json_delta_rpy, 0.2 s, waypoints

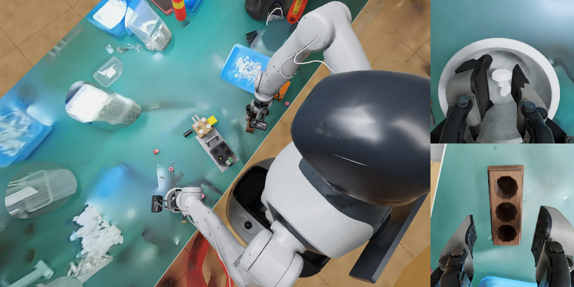R 283 -192 82, -15 31 -94, 90 43 0, 60. L 336 344 43, 32 28 -91, 64 -77 -1, 18. Camera 215 203 1179, 12 -16 -98, -77 -63 1

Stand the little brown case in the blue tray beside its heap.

{"right": {"position": {"x": 0.2, "y": -0.2, "z": -4.4}, "rotation": {"roll": 0.0, "pitch": -0.1, "yaw": 0.0}, "grip": 0.50}, "left": {"position": {"x": -0.5, "y": 0.9, "z": 0.1}, "rotation": {"roll": 0.1, "pitch": 0.0, "yaw": 0.0}, "grip": 0.03}}
